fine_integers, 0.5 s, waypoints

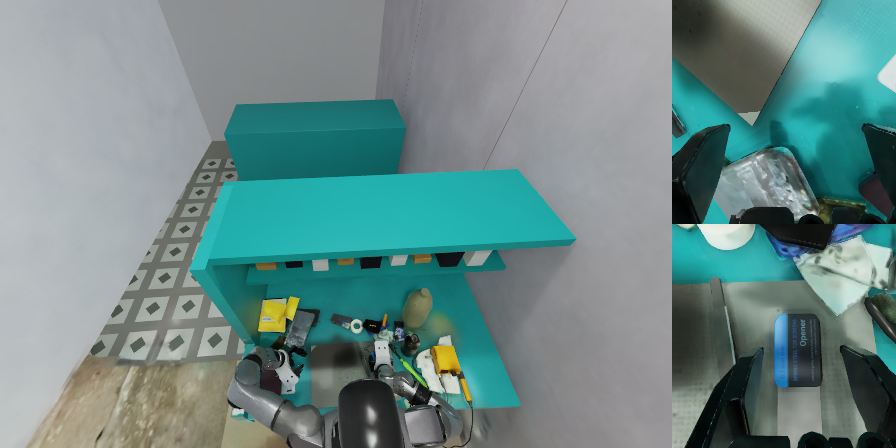R 242 -106 44, 63 0 -78, 0 -100 0, 48. L 240 194 56, 15 -45 -88, -45 76 -46, 81. Camera -60 63 1131, 67 -4 -74, -6 -100 -1
24226,-10568,4418,29605,-44,10461,4753,23950,19408,5621,-7656,29173,-7528,8062

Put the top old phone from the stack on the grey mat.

24222,-10591,4430,29596,-45,10461,4782,29465,16200,8407,-14757,24143,-11829,8140
